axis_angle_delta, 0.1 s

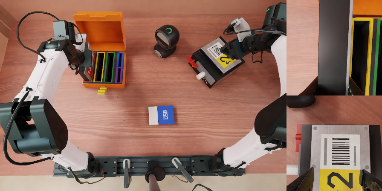R 448 -303 186, 43 30 -85, 55 -84 -1, 51. L 434 285 134, 39 2 -92, -5 -100 -5, 26. Camera 58 28 787, 31 1 -95, -1 -100 -2

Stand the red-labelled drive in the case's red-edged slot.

right gripper: 5.0
left position: 0.1 0.2 -0.1; rotation: -0.87 0.24 -0.43 2.4; gripper: 0.0
